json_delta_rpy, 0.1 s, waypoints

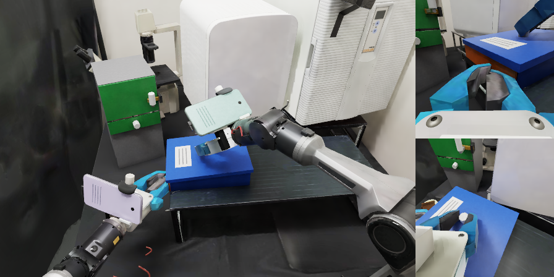R 414 -36 221, 72 31 -63, 44 -89 7, 23. L 380 90 159, 84 -55 -5, -55 -84 1, 0. Camera -219 32 744, 79 -9 -61, -12 -99 -1

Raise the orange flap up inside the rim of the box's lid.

{"right": {"position": {"x": -7.6, "y": -1.0, "z": -16.8}, "rotation": {"roll": 2.7, "pitch": -1.0, "yaw": -0.1}, "grip": 0.09}, "left": {"position": {"x": -0.2, "y": -0.3, "z": -0.2}, "rotation": {"roll": 0.0, "pitch": 0.1, "yaw": 0.6}}}
